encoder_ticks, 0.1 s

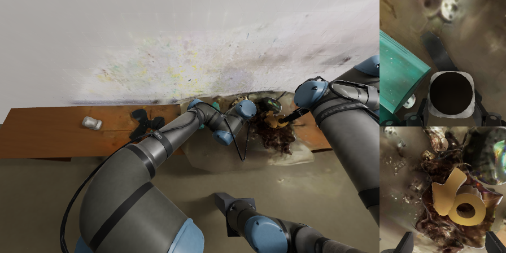R joints -104 -97 -102 -73 90 -44, 469 -550 197, 0 2 -100, 49 -87 -1, 87. L joints -130 -129 -82 -57 101 14, 486 -224 34, 14 10 -99, -80 -57 -17, 56. Camera 226 -33 757, 34 -2 -94, -3 -100 1
866,947,887,1218,3077,1553,87,566,575,1112,1398,3193,2207,56

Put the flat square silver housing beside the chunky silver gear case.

866,948,887,1217,3077,1552,88,566,581,1115,1389,3193,2207,16
